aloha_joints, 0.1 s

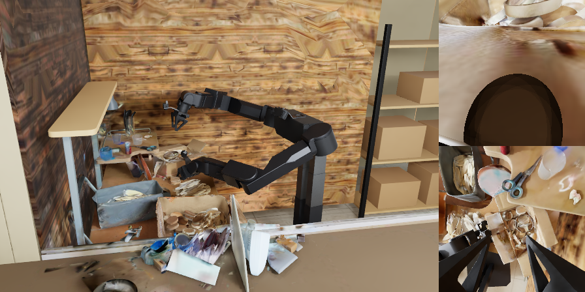R joints -103 53 86 -93 -86 -42 84, 640 -323 268, 42 -1 -91, -4 -100 0, 61. L joints 63 8 -76 58 58 -4 -38, 629 -253 22, 32 -72 -62, -92 -40 -1, 62. Torso joints 160. Base. Camera 1171 1535 864, -36 -87 -34, -92 39 0
[1.098, 0.132, -1.324, 1.018, 1.006, -0.069, -0.664, 0.62, -1.803, 0.917, 1.504, -1.622, -1.503, -0.737, 1.470, 0.61, 0.160, 0.000, 0.000, 0.000]

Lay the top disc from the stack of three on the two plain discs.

[1.099, 0.123, -1.321, 1.044, 1.007, -0.058, -0.690, 0.64, -1.803, 0.917, 1.504, -1.622, -1.503, -0.737, 1.470, 0.62, 0.160, 0.000, 0.000, 0.000]
